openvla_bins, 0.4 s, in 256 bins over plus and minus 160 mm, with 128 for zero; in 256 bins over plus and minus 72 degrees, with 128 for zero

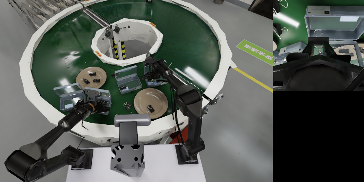R 113 -87 988, -3 20 98, -97 25 -8, 20. L -218 82 864, 14 -7 99, -98 -14 13, 19. Camera 877, -2 -54 -84

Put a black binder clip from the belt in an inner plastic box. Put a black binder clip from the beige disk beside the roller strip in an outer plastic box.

128 128 129 128 128 128 0 128 128 129 128 128 128 0
